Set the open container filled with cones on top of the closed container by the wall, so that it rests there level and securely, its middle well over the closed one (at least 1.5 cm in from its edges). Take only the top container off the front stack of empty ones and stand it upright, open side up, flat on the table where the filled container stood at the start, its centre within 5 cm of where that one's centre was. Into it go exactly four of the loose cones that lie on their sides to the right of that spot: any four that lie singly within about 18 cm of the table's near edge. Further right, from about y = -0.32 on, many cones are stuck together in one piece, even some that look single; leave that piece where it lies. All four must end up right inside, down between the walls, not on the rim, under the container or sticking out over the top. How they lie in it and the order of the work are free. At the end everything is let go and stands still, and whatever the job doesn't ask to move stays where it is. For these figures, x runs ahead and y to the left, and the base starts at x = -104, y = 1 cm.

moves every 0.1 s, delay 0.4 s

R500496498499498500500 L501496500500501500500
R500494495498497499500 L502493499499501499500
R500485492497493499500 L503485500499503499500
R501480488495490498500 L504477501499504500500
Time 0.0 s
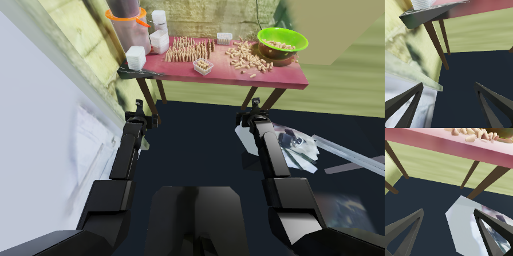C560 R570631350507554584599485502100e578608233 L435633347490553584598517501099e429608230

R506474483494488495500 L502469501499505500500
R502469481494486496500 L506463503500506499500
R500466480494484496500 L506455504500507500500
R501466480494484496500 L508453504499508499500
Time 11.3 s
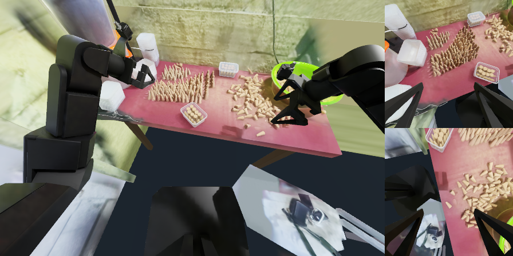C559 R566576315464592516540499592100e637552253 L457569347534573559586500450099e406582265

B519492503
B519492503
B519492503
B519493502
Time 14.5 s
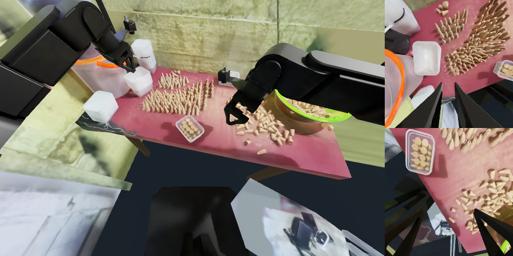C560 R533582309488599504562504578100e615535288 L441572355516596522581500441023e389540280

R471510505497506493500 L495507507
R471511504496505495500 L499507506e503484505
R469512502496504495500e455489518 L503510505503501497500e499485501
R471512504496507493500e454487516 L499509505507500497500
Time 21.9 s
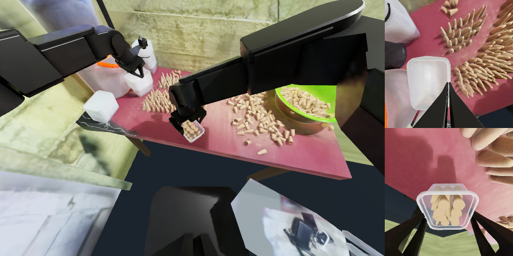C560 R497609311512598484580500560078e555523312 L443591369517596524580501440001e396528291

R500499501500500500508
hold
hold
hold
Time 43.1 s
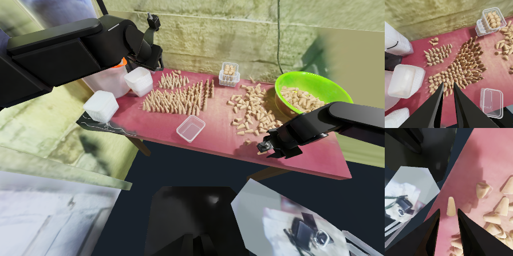C560 R569615287484599495471500596034e637535257 L469571355527582550588500452019e393527288

R495500500499499501492
R498499502500500500492
R500499501500500500492
R499499500500500500493
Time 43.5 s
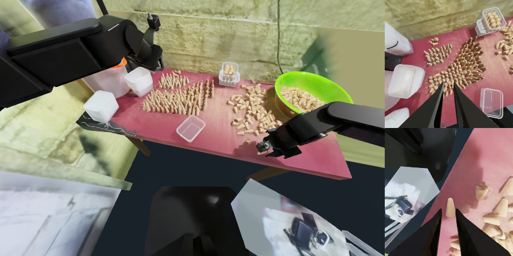C560 R568616287484599495470500595023e636536258 L469571355527582550588500452019e393527288

R500499500500500500494
R499499500500500500495
R499499500500500500495
R499499500500500501506
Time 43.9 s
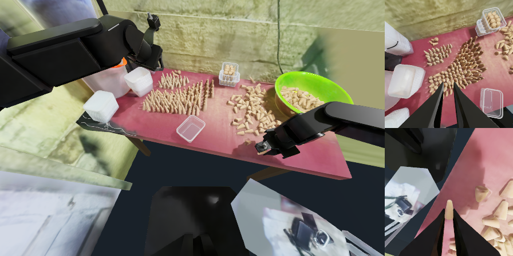C560 R568616287484599495470500595015e636536259 L469571355527582550588500452019e393527288

hold
hold
hold
hold
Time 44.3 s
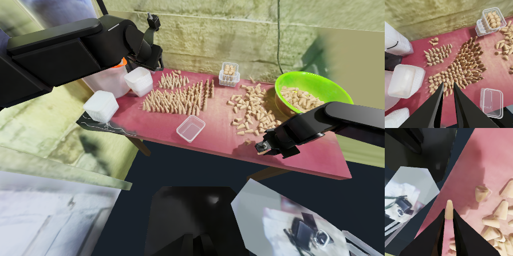C560 R568616287484599495470500595015e636536259 L469571355527582550588500452019e393527288

R500490500
R500482500
R497467503
R493458503
R483468508502507500500
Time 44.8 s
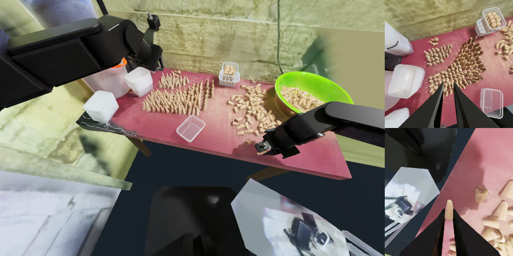C560 R568615287484599494470501595015e636535259 L469571355527582550588500452019e393527288

R474483511502514500500
R475494504500509500500
R467496504499507501500
R465497508499511501500
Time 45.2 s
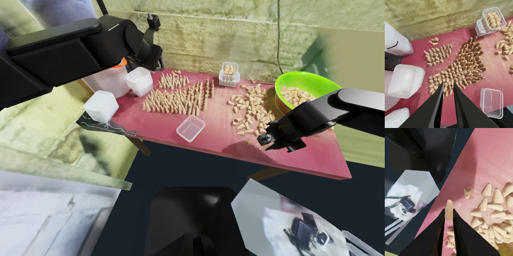C560 R564604290483598495473500596015e636533260 L469571355527582550588500452019e393527288

R464497509500510502500
R464497507500509502500
R464498508500511501500
R464498507500510501500
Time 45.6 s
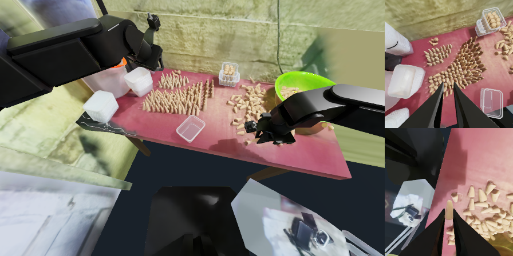C560 R555601294484599499493500600015e633534266 L469571355527582550588500452019e393527288

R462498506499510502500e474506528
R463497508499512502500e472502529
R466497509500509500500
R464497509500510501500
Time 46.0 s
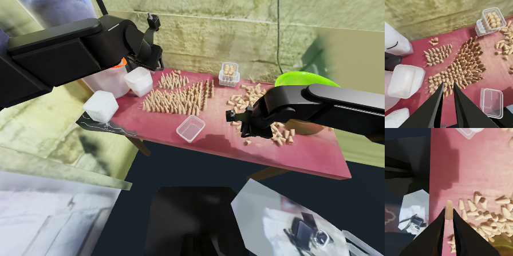C560 R541601300485599504513498599015e624540277 L469571355527582550588500452019e393527288

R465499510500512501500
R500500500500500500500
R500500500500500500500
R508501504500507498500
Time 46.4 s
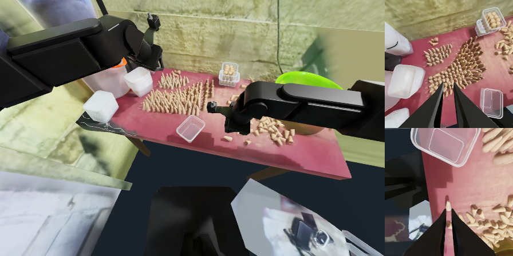C560 R527599304484599506530499595010e614543286 L469571355527582550588500452019e393527288

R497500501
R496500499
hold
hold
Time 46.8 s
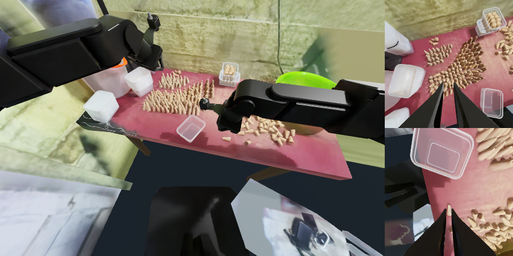C560 R525599305485599506536499593010e610545288 L470571355527582550588500452019e393527288

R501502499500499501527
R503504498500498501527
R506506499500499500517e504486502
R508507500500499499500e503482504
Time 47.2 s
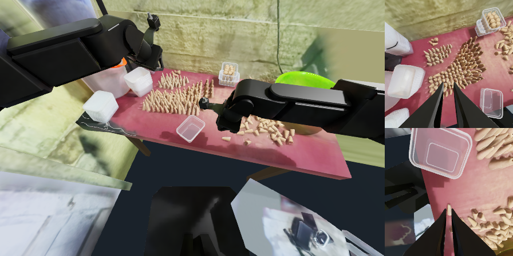C560 R524599305485599506535499594010e610545289 L469571355527582550588500452019e393527288

R512505501500499497500
R512505502499500499500
R513507500499500499500
R514508501499500499500e507486499
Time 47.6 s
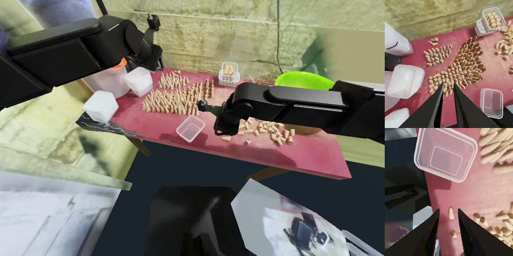C560 R523601304483598506531499595036e610544289 L469571355527582550588500452019e393527288

R513508500e506485500
R515506502500499497500
R513505502
R514506502500500499500
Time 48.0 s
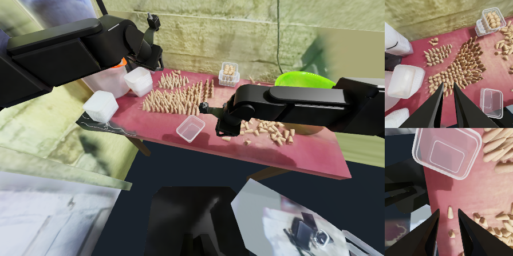C560 R524603303481598505528500596036e610541290 L469571355527582550588500452019e393527288

R513507502
R514508502500500499500
R513508501e505494497
R513509501500500498500e505494497
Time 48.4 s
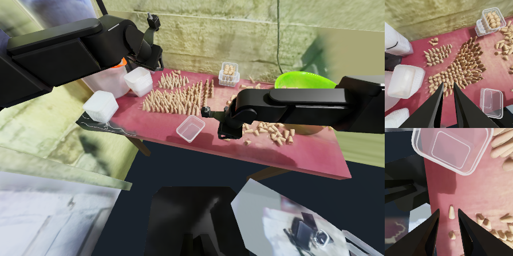C560 R526605302481598504524501597036e611539290 L469571355527582550588500452019e393527288

R514508502
R512505505501500499500
R513506504500500499500
R513507503500500498500
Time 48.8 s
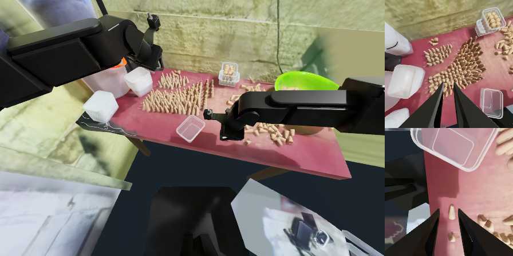C560 R528608301481598503522502598036e613538289 L469571355527582550588500452019e393527288

R511508503
R510509502
R509510502
R509511500
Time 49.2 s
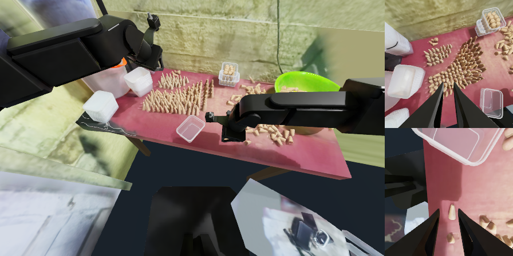C560 R529609301481598503519501598036e613538288 L469571355527582550588500452019e393527288

R508508500
R508508501
R507509501
R507510500
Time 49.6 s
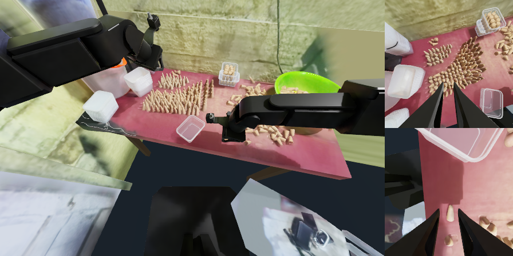C560 R530612302481598503519500598036e613538288 L469571355527582550588500452019e393527288

R506507500
R505504500
R505503500500501500495
R505503500500501500495
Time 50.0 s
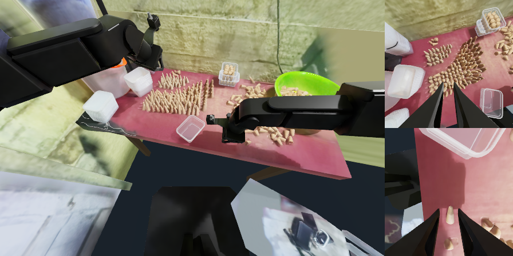C560 R531614302481598503520500598036e613539288 L469571355527582550588500452019e393527288

R505503500500501499492
R506502500500501499492
R505502500500501499492
R505501500500501499492
